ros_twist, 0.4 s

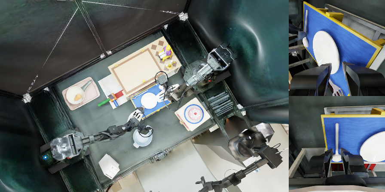R 18 -205 108, 33 0 -94, 1 100 0, 16. L -7 -38 117, 26 -70 -67, -22 63 -74, 16. Camera -109 9 1459, 12 -7 -99, -48 -88 0

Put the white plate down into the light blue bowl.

right_twist: {linear: {x: 0.000, y: 0.000, z: 0.000}, angular: {x: 0.00, y: 0.00, z: 0.00}}
right_gripper: {position: 0.016}
left_twist: {linear: {x: 0.002, y: -0.001, z: -0.027}, angular: {x: 0.00, y: 0.00, z: 0.00}}
left_gripper: {position: 0.016}
